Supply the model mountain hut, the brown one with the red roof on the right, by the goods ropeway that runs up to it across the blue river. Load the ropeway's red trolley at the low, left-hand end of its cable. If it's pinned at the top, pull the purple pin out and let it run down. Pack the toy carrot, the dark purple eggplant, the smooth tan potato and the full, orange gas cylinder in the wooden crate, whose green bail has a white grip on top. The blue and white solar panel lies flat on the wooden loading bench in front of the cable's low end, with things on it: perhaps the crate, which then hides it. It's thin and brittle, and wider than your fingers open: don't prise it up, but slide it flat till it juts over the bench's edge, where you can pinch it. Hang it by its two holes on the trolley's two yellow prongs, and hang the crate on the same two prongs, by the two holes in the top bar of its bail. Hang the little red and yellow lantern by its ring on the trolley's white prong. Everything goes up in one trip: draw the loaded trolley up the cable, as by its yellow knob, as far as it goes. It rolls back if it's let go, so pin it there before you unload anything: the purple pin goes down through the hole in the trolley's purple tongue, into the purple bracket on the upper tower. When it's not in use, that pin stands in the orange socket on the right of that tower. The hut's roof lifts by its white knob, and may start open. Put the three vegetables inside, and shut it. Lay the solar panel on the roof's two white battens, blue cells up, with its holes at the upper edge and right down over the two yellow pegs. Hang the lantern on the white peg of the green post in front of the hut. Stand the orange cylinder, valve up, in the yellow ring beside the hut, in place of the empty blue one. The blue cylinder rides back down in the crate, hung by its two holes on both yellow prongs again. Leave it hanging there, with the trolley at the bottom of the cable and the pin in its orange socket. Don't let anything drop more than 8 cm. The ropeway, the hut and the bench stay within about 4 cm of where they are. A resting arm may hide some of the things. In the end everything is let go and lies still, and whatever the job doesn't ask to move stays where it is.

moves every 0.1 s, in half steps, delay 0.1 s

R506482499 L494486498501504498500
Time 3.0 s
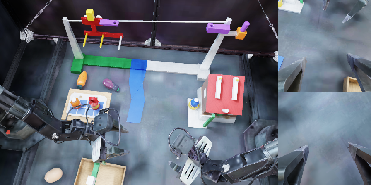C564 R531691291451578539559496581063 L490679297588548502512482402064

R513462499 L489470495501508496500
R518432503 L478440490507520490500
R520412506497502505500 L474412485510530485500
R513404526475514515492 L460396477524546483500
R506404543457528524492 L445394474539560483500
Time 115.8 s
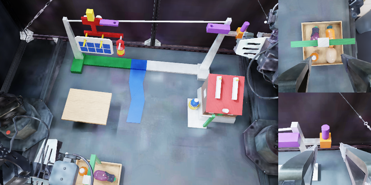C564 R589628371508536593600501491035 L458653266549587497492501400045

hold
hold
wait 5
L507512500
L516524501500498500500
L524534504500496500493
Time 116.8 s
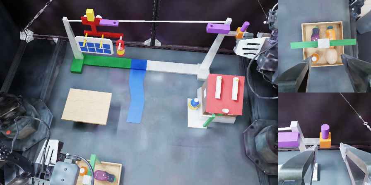C564 R589629371508536593600501491035 L458655266550587497492502400045

L527540504500496500493
L528540502
L526540501
L523534502
L519530501
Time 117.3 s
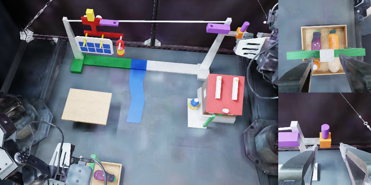C564 R589629371508536593600501491035 L464663266550587498493502400039

L512518501
L506506499
L503502502
hold
hold
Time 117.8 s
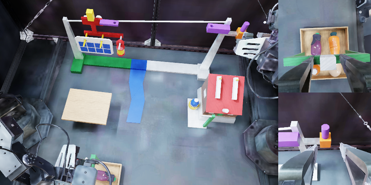C564 R589629371508536593600501491035 L465666266550587498493502400039

L501498503500498500462
L501498503500498500462
L499498502500500500476
L500498500499500502480
L499500502499498502480
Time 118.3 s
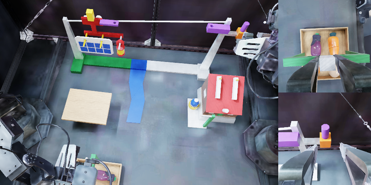C564 R589629371508536593600501491035 L466666266550587498493502400021

L499500502499498502480
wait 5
L501480503
L500460500
L513436506
L528412512498498496490
L565426536496486492490
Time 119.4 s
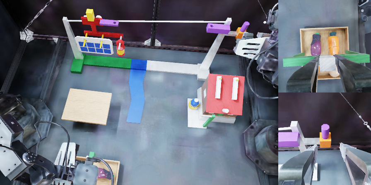C564 R589629371508536593600501491035 L466662268547588501494504400021

L592448554496474492490
L613472569497464493490
L620482573499458494490
L617484576499450494490
L617484581499444494490
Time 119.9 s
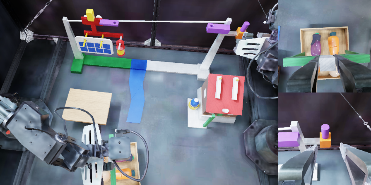C564 R589629371508536593600501491035 L485657281546588511519503402021

L605484590501438496490
L595482602502434494490
L574482617502432494490
L558480628502430494490
L538478635503432492490
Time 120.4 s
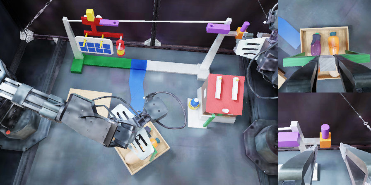C564 R589629371508536593600501491035 L504659301534588533564504424021

L524478638505434493490
L515476640503438495490
L511476639502440494490
L511476642503444492490
L511478642505448493490
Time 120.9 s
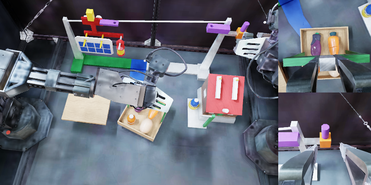C564 R589629371508536593600501491035 L508659327515588546591505460021

L508476639505456493490
L506476635503462495490
L483476610503474495490
L458476588503482495490
L436476550505494493490
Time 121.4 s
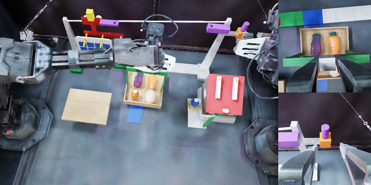C564 R589629371508536593600501491035 L507660358498587549600506494021

L420468527505500493490
L412464515506502492490
L410466513506502492490
L408470514505502493490
L408472514505500493490
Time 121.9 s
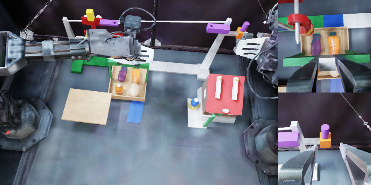C564 R589629371508536593600501491035 L490660363497587549600506496021

L406474513503502495490
L407478511503502495490
L407478511505502496490
L409480512505502496490
L423472513
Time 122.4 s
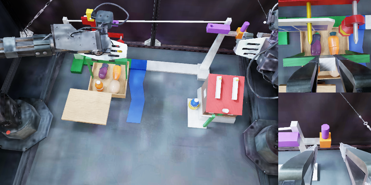C564 R589629371508536593600501491035 L471659366498587549600504497021

L438464513
L460458512
L472456509
L487468505
L495476504
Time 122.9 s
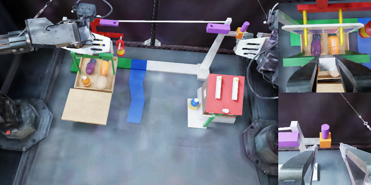C564 R589629371508536593600501491035 L458654368498587549600504497021

L503478502503502495490
L503480502503504495490
L505480503503504495490
L502480504505502496490
L505480503505502496490
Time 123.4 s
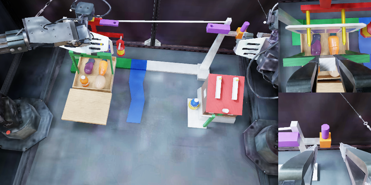C564 R589629371508536593600501491035 L458653368498587548600504496021

L505480503505502496490
L505480503505502496490
L505480503505502496490
L505480503505502496490
L506482502
L504484501
L504484501
L506486502
L504486501
L504486501
L504486501
L504486501
L504486501
L504486501
L504486501
L504486501
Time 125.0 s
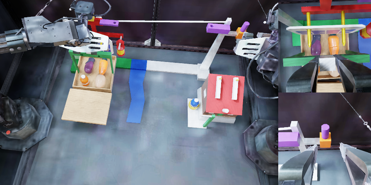C564 R589629371508536593600501491035 L458653368498587549600504496021

L504488501
L504490501
L504492501
L503492499
L504492498
L504492498
L503492499
L503492499
L503492499
L503492499
L503492499
L506494499
L504494501
L504496498
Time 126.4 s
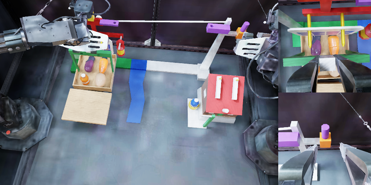C564 R589629371508536593600501491035 L458652368499587550600503496021

hold
hold
L501498506496500499490
L501496513493500500490
L501498520494500501490
L499502526
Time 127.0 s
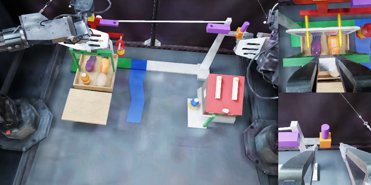C564 R589629371508536593600501491035 L458650369501587549600502495021

L500506517
L500508510
L502506504
L502506504
L501506506
L499508504
L499506504
L499506504
L499506504
L499506504
L499506504
L501506503
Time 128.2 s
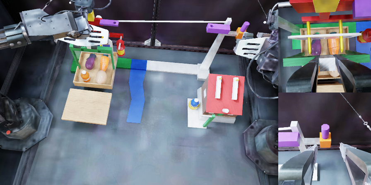C564 R589629371508536593600501491035 L458650371500588548600503495021

L502502501
L502502501
hold
L499504504503498499490
L499504509507498500490
L500504514507498500490
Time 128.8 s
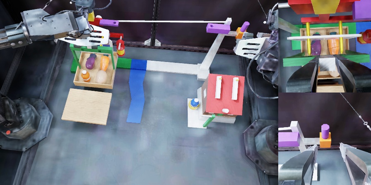C564 R589629371508536593600501491035 L459650372500587549600503495021

L499504516
L497504515
L495504518
L496502519
L499500516
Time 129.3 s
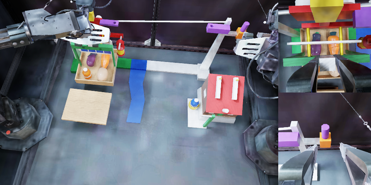C564 R589629371508536593600501491035 L459651375500586550600503496021

L500500517
L500500517
L501500516
L501500516
L501500516
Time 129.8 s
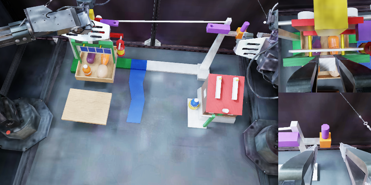C564 R589629371508536593600501491035 L459651378499586551600503496021

L500500510
L501500506
hold
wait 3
L500500500499500502517
L500500500500500500517
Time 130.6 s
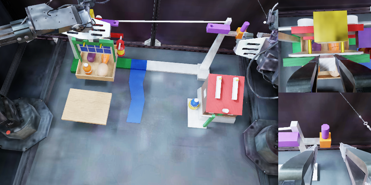C564 R589629371508536593600501491035 L459651380499586551600503496022

L498500499500500500514
hold
hold
hold
hold
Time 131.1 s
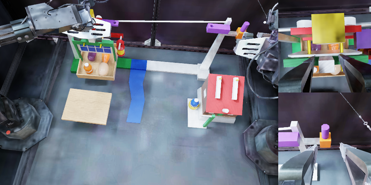C564 R589629371508536593600501491035 L459651380500586551600503496036

L498486489
L496470481
L494444469
L497424462
L492424473490520498500
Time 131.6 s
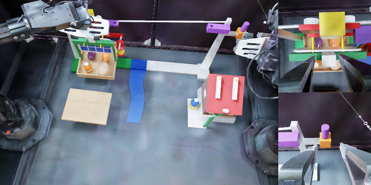C564 R589629371508536593600501491035 L458645377498586551600504497036

L487432486478538497500
L481444504471552492500
L479452512468558490500
L482456512473566483500
L488460511479570478500
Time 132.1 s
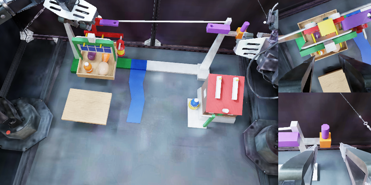C564 R589629371508536593600501491035 L455634377513593534594500466036

L490466510486574471500
L492468509490576466500
L493472510500574458505
L494472513504572452505
L491476513514568444500
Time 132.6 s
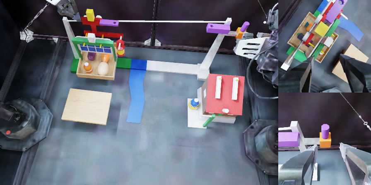C564 R589629371508536593600501491035 L450626382545589509556480420038

L488484514518564439500
L485488519524552434500
L482492522527546429500
L488498521524528437500
L495502521520516446500
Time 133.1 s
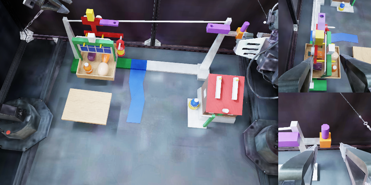C564 R589629371508536593600501491035 L444623389582557494500490401041

L518508510509506465500
L534514504501502481500
L530510499495500489500
L523506494495502494500
L515502493495504494500
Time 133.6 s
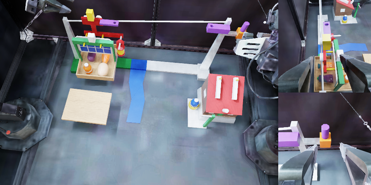C564 R589629371508536593600501491035 L445625392590543496496499400041

L512502494495502494500
L509500494496502495500
L509500494496502495500
L510500492496504495500
L510500492496504495500
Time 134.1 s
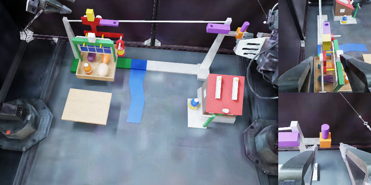C564 R589629371508536593600501491035 L445626392590543496496498400041

L510500492496502495500
L509498494496502495500
L509500494496502495500
L510498492496502495500
L510500492496502495500
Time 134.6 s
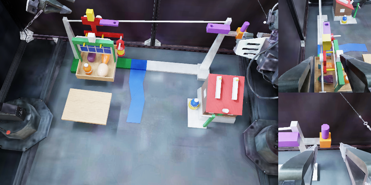C564 R589629371508536593600501491035 L445626392590543496496498400041

L510500492496502495500
L510498492496502495500
L510498492496502495500
L510498492496502495500
L510498492496502495500
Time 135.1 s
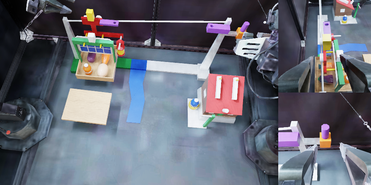C564 R589629371508536593600501491035 L445626392590543496496498400041

L510498492496502495500
L510498492496504495500
L507500493496502495500
L506500495
L504502498
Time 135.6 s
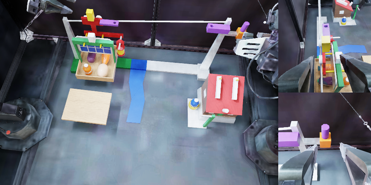C564 R589629371508536593600501491035 L446626392591541495496498400041

hold
hold
hold
hold
hold
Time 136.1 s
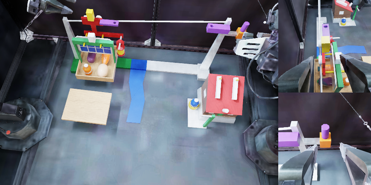C564 R589629371508536593600501491035 L446626392591541495496497400041

hold
hold
hold
hold
hold
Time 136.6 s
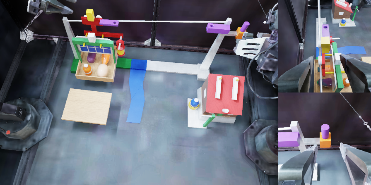C564 R589629371508536593600501491035 L446626391591540495495497400041

hold
hold
hold
hold
hold
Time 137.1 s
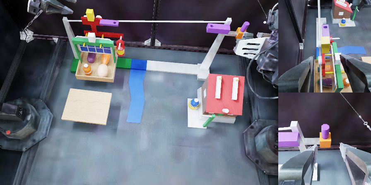C564 R589629371508536593600501491035 L446626391591540494495497400041

hold
hold
hold
hold
hold
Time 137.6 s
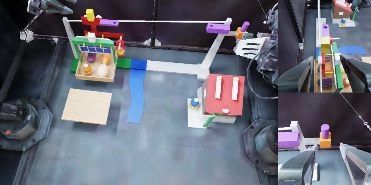C564 R589629371508536593600501491035 L446626391591540494495497400041

hold
hold
hold
hold
hold
hold
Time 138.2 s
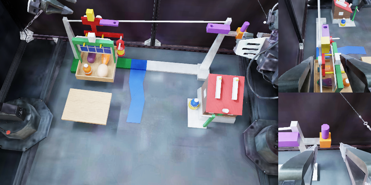C564 R589629371508536593600501491035 L446626391591540494495497400041

hold
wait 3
R499506512 L513508499
R500510524 L526514498
R500518539502500501496 L539520496500500500496
R500522546 L545524495
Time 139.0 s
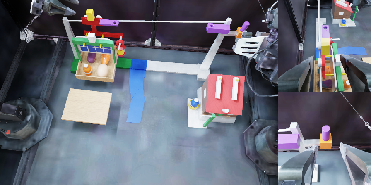C564 R589630373508536593600501491034 L449627391591540494495497400040

R500524546 L546526497
R503524546 L546524497
R502520540 L540520498
R503518534 L533518498
R501510520 L518510498
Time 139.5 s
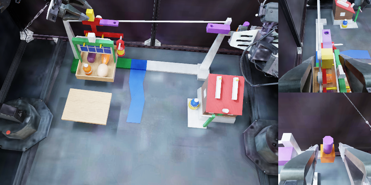C564 R590634383508535593600501491032 L459632390591540494495497400038

R502506508 L507506500
hold
hold
hold
hold
R500500500500500500494 L500502500500500500494
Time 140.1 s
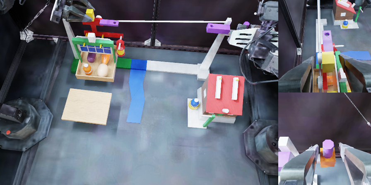C564 R590635385508535593600501491032 L460633390591540494495497400038

R500500500500500500494 L500500500500500500494
R500500500500500500488 L500500500500500500488
R500500500500500500488 L500500500500500500488
R500500500500500500488 L500500500500500500488
R500500500500500500490 L500500500500500500488
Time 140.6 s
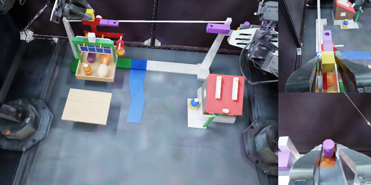C564 R590635385508535593600501491017 L460633390591540494495497400023

R500500500500500500491 L500500500500500500490
R500500500500500500492 L499500502500500500491
R500500500500500500495 L499500502500500500494
R500500500500500500504 L499500502500500500494
L499500502500498500504
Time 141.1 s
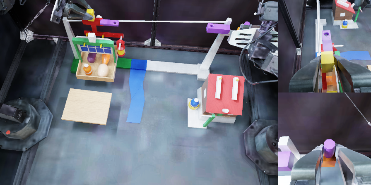C564 R590635385508535593600501491014 L461633390591540494495497400017

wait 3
R500486500 L517498500
R500470500 L537496499
R500454500 L563492497
R500444500 L581492495
R500436500 L591490495
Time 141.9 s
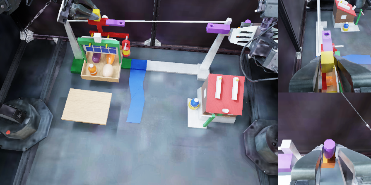C564 R590632385508536593600499491014 L467632389592540495495497400017

R498432499 L590488497
R498416499 L590490497
R497404498 L590490497
R472410495 L592488498
R447424492 L589488498
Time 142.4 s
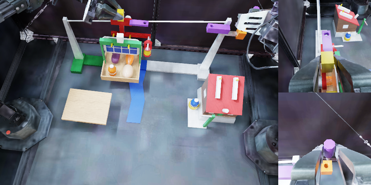C564 R590618385510536593599500490014 L487630388591540494495496400017

R416454488 L590488499
R403472486 L589490498
R401480488 L590490499
R403484489 L589490498
R422490490 L590488499
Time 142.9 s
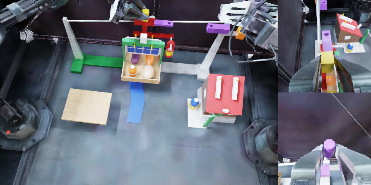C564 R573611383509536593600500490014 L507628386591540494495496400017

R438498491 L588488500
R461506493 L588490500
R475512495 L588490503
R487512494 L581490503
R492514494 L573490504
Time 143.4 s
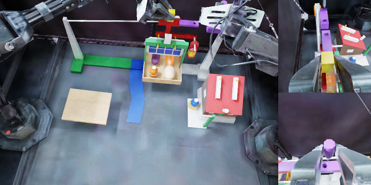C564 R563614383509536593599501490014 L527626384591541493495495400017

R496510495 L554494506
R496502495 L541496507
R496498495 L530496509
R496496495 L526498508
R496494495 L513498509
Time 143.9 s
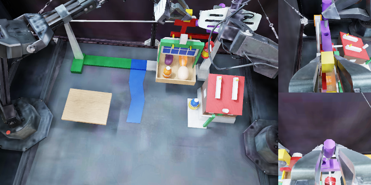C564 R562616383509536593599500490014 L539625383591541493494495400017

R496494495 L502500511
R496494495 L502500511
R496494495 L502500511
R496494495 L502498511
R496494495 L500502510
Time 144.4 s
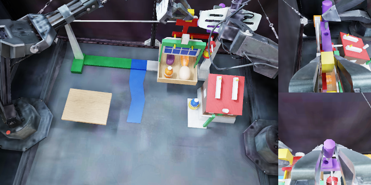C564 R562616383509536593599500490014 L540625383591541493494495400017

R496494495 L500498510
R498494496 L500498510
R498496499 L500500510
R501496498 L500498510
R501496498 L500500510
R501496498 L500500510
R501496498 L500498510
R501496498 L500500510
R503496499 L500500510
R503496499 L500498510
R502496501 L500498510
L500498510
